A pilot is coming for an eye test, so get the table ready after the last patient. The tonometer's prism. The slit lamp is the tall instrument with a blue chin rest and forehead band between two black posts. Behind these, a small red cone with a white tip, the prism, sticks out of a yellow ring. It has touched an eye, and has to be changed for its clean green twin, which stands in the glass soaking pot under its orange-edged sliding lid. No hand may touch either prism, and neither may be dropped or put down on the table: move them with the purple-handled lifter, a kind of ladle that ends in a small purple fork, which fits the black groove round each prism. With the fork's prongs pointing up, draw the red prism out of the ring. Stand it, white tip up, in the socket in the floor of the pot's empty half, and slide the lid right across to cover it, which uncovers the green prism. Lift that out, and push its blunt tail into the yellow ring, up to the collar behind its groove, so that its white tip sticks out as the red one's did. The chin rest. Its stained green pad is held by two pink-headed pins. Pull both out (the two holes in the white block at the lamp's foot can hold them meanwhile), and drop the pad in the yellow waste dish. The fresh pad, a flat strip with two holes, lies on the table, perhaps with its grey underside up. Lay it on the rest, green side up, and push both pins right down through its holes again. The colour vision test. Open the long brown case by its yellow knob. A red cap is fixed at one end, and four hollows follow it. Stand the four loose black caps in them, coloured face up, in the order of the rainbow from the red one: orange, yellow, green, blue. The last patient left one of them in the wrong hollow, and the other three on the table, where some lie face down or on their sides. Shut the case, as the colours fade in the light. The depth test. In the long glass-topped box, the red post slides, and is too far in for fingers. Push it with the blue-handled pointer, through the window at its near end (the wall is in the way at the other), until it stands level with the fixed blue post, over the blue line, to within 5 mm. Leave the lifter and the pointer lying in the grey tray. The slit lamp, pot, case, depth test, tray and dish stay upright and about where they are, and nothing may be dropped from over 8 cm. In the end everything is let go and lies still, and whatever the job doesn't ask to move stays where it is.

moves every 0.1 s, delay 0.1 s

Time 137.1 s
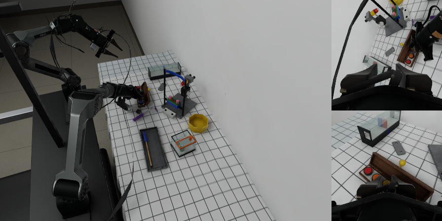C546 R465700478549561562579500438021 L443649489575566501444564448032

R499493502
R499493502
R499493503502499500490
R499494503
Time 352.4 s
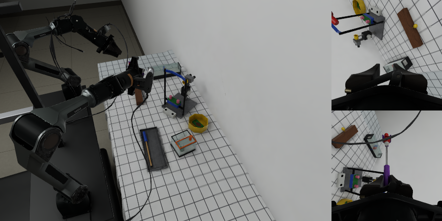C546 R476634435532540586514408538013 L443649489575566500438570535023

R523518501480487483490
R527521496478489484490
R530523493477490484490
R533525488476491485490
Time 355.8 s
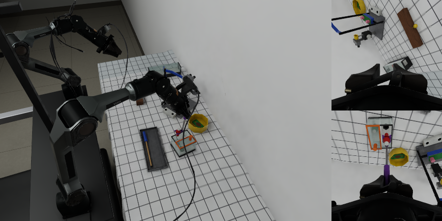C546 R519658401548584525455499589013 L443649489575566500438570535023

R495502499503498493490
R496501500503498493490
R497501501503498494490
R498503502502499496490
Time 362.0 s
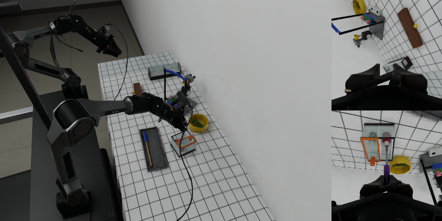C546 R518674401555579529453500588013 L443649489575566500438570535023

R501498499
R501497499
R501497499
R501497498
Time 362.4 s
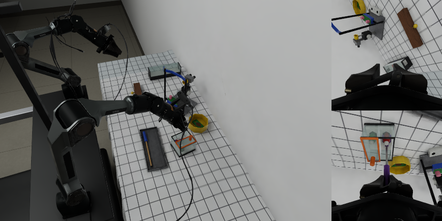C546 R518674401554579529453501588013 L443649489575566500438570535023

R501497498
R501497498
R501497498
R501497499
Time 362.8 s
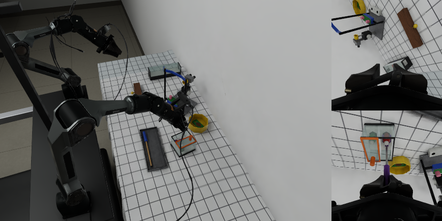C546 R518674401554579529453500588013 L443649489575566500438570535023

R502497500
R502498500
R503498501
R503498501
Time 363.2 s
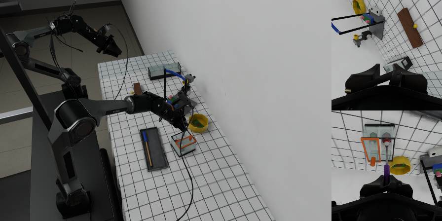C546 R518674400553580528453500588013 L443649489575566500438570535023

R503498501
R503498501
R502498502
R502498502
R502498501
R502498501
R501498501
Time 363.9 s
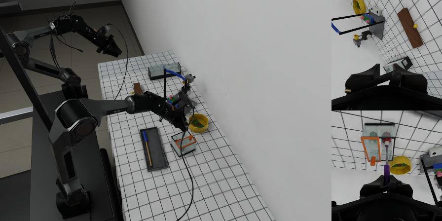C546 R519674401554580528453500588013 L443649489575566500438570535023

R501498501
R501498501
R501498501
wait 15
R500500500
R501501500
R501500500500501500490
hold
R501501500
R501502501
R501501501
R501500501
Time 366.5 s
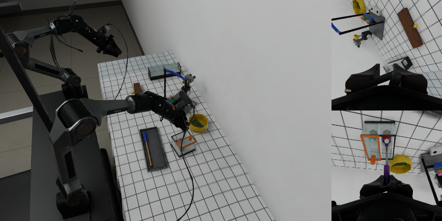C546 R519673401554579528453500588013 L443649489575566500438570535023

R502500501
R502501501
R501501501
R501501500
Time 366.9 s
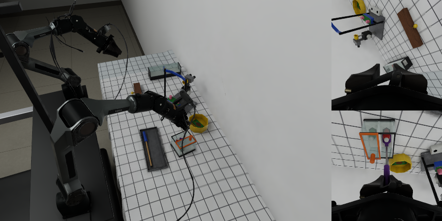C546 R520673402554579528453500588013 L443649489575566500438570535023

R501501500
R501501500
R501501500
R501502500
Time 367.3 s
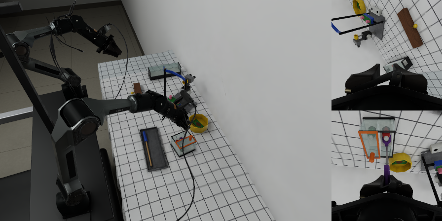C546 R521673402555579529453500588013 L443649489575566500438570535023

R501502499
R501502499
R501502499
R501502499
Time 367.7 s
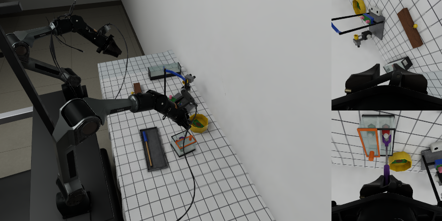C546 R522673403555578529453500588013 L443649489575566500438570535023

R501502499
R501503499
R501503499
R501503499
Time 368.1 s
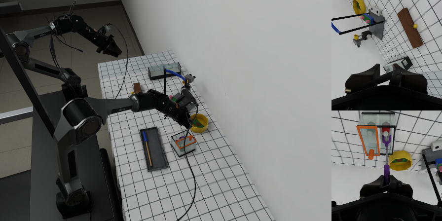C546 R523673403555578529453500588013 L443649489575566500438570535023

R500503498
R500502498
R499502498
R499502498
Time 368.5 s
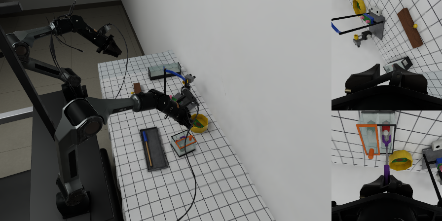C546 R524673404555578529453500588013 L443649489575566500438570535023

R498503498
R498503498
R499503498
R499502498
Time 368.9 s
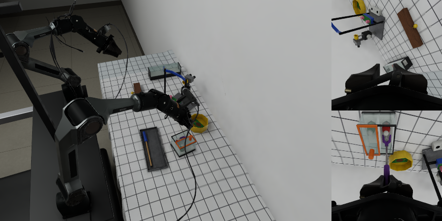C546 R523673403555579528453501588013 L443649489575566500438570535023

hold
hold
hold
hold
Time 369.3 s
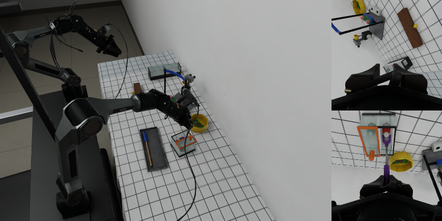C546 R523674403554579528454500589013 L443649489575566500438570535023

R500499500
hold
R500498500
R501496500
R501494501
R501492501
R500490501
R500489501
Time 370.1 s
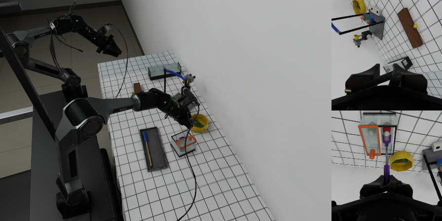C546 R523672403554580528454501589013 L443649489575566500438570535023

R499488501
R499486501
R499484501
R499480501
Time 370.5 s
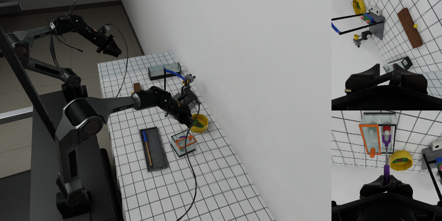C546 R523671403553580527454501589013 L443649489575566500438570535023

R499477501
R499476500
R501473500
R503470499
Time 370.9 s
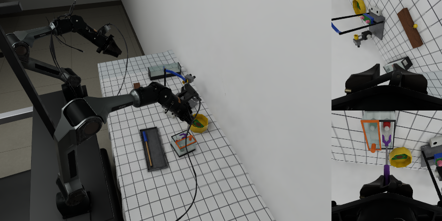C546 R524666403553580527454501589013 L443649489575566500438570535023

R508469494
R511470490
R515477481
R517484475
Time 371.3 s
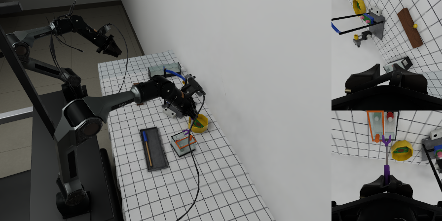C546 R527658401554580527454501589013 L443649489575566500438570535023

R516495473
R515501474
R510508483
R506513490
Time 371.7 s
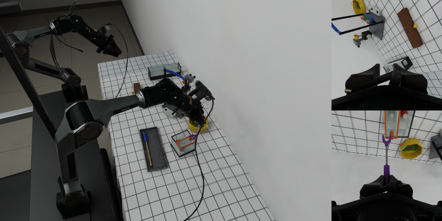C546 R532657392553580527454500589013 L443649489575566500438570535023

R500514500
R497512507
R495507513
R493504517
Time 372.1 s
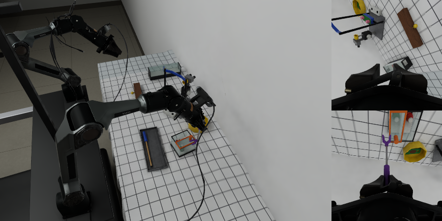C546 R533661391553580528454500589013 L443649489575566500438570535023

R491502519
R491502519
R491502518
R492502517
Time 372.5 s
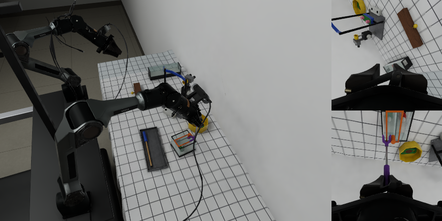C546 R530661396554580528454501589013 L443649489575566500438570535023

R493502515
R494502513
R496502511
R497501509
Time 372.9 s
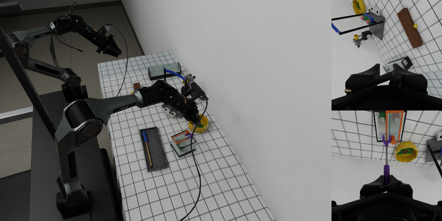C546 R528662399554580527454501589013 L443649489575566500438570535023

R498501507
R498500506
R499500505
R499500505
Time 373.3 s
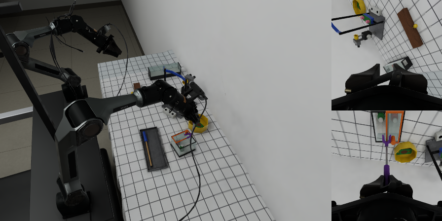C546 R528662400554580527454501589013 L443649489575566500438570535024

R499500505
R499500505
R500500503
hold
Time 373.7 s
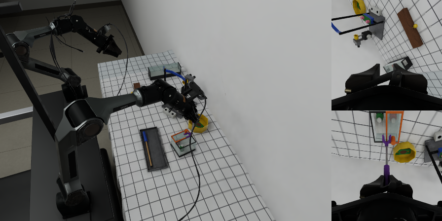C546 R528662400554580527454501589013 L443649489575566500438570535024

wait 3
R500500499
R501500496
R500501492
R499501488
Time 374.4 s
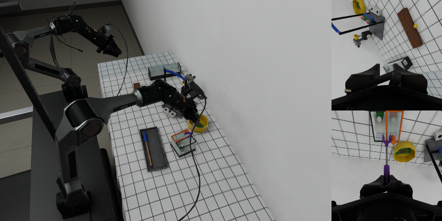C546 R528662401554579528454501589013 L443649489575566500438570535024

R498501485
R498499483
R499497484
R499497486
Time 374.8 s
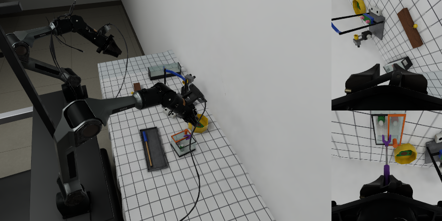C546 R527664398553580528454500589013 L443649489575566500438570535024

R499497489
R499497491
R499496493
R499496493
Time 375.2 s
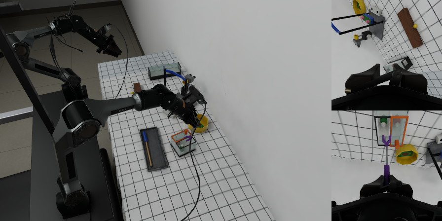C546 R527664397554580528454500589013 L443649489575566500438570535024

R499496493
R500497494
R500499496
R499501498
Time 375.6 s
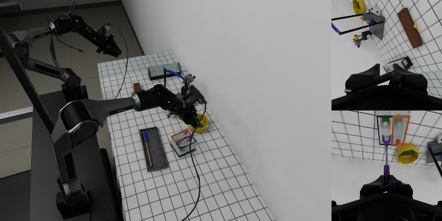C546 R528663396554579528453500589013 L443649489575566500438570535024

R499501499
hold
hold
hold
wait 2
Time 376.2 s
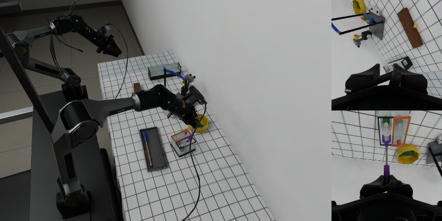C546 R527663395554579528453500589013 L443649489575566500438570535024

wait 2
R500501500
R500502500
R500505500
R500508500
R501511501
R502511502500499499490
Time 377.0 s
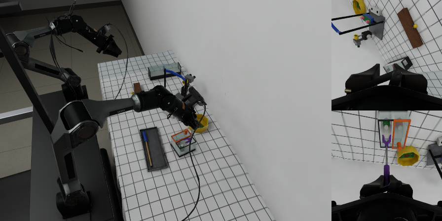C546 R527664395553580528453500588013 L443649489575566500438570535024

R503512502
R503514502
R503516502
R503517502
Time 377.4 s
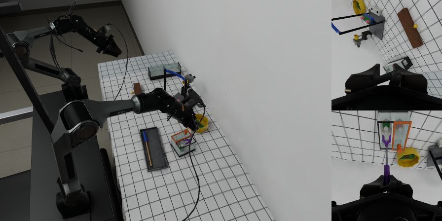C546 R527667395554580528453500588013 L443649489575566500438570535024

R503516502
R503515501
R503514501
R503514501
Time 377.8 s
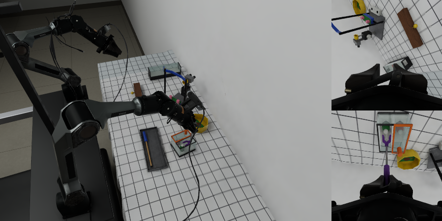C546 R527670395554580529453500588013 L443649489575566500438570535024

R503512501
R503510501
R503508501
R503507501
